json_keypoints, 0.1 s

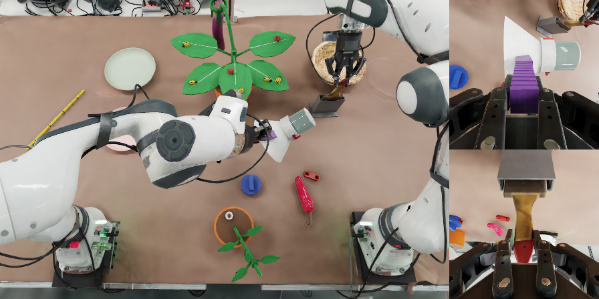R 480 -391 207, -68 -4 -73, 7 -100 -1, 31. L 206 -71 365, 37 -49 -79, 29 -75 60, 23. Camera -84 17 1053, 35 1 -94, 0 -100 -1
{"right": {"points": [562.1, -386.1, 294.5, 478.5, -365.3, 207.2, 482.1, -415.8, 206.5]}, "left": {"points": [161.2, -12.7, 459.8, 212.0, -87.3, 377.9, 199.2, -55.1, 352.0]}}

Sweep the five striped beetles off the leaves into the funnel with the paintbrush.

{"right": {"points": [563.4, -388.2, 330.5, 479.8, -382.6, 244.0, 480.9, -402.6, 243.9]}, "left": {"points": [167.7, -32.9, 459.2, 201.1, -88.4, 357.7, 197.1, -70.8, 348.7]}}
